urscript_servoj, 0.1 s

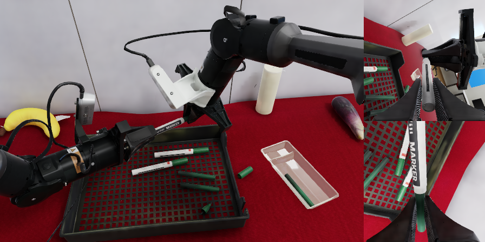R joints 28 123 -103 6 55 -95, 431 -35 161, 24 30 -93, 81 47 36, 8. L joints -15 114 -41 47 -64 -80, 376 54 172, 53 -83 -15, -28 -35 90, 13. Camera -16 6 570, 73 -4 -69, -8 -100 -3
servoj([0.4814, 2.1406, -1.8009, 0.1125, 0.9682, -1.6585]) # right
rq_move(234) # right
servoj([-0.2557, 1.9865, -0.7218, 0.8198, -1.1109, -1.4009]) # left
rq_move(223) # left

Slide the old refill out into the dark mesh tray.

rq_move(255) # right
rq_move(255) # left
